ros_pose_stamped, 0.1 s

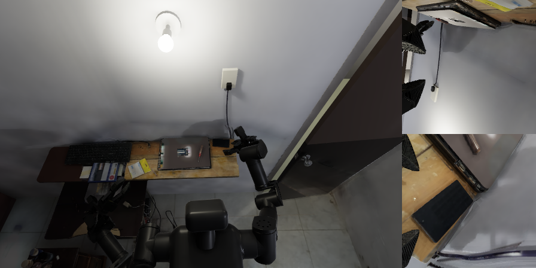R 596 -167 22, 40 54 -74, 69 -71 -15, 85. L 332 403 160, 75 -63 18, 2 30 96, 41. Camera -91 2 1206, 56 0 -83, -3 -100 -2
right_pose: {position: {x: 0.5961, y: -0.1668, z: 0.0225}, orientation: {x: -0.874, y: -0.327, z: -0.300, w: 0.198}}
right_gripper: {position: 0.0850}
left_pose: {position: {x: 0.3318, y: 0.4028, z: 0.1604}, orientation: {x: 0.544, y: 0.340, z: 0.237, w: 0.729}}
left_gripper: {position: 0.0411}

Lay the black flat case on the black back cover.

right_pose: {position: {x: 0.5984, y: -0.1626, z: 0.0245}, orientation: {x: -0.874, y: -0.323, z: -0.302, w: 0.201}}
right_gripper: {position: 0.0848}
left_pose: {position: {x: 0.3318, y: 0.4028, z: 0.1603}, orientation: {x: 0.544, y: 0.340, z: 0.236, w: 0.729}}
left_gripper: {position: 0.0416}
